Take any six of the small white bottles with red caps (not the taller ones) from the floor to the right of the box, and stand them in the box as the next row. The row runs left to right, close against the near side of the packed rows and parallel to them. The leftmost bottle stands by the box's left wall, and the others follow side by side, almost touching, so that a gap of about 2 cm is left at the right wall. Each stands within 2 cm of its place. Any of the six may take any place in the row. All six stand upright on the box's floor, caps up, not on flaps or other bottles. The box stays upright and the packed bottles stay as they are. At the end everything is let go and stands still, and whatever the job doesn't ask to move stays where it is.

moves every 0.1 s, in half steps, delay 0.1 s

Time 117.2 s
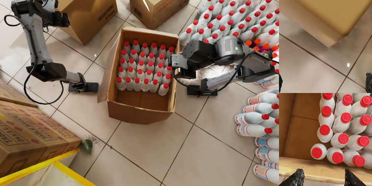C577 R540669312451587502504500600046 L393673386500590544600501498094

R492492499498500506500
R494492498
R494494496
R496494498
R496494498
R496494496
R496494498
R496494498
R496494498
R496494498
R496494498
R498494498
R498496498
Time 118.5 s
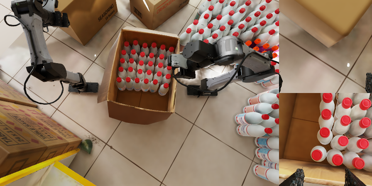C577 R539668312450587502504500600046 L393673386500590544600501498094

R500496498
hold
hold
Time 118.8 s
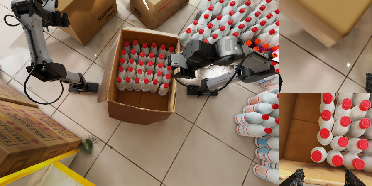C577 R539668312449586502504500600046 L393673386500590544600501498094

done
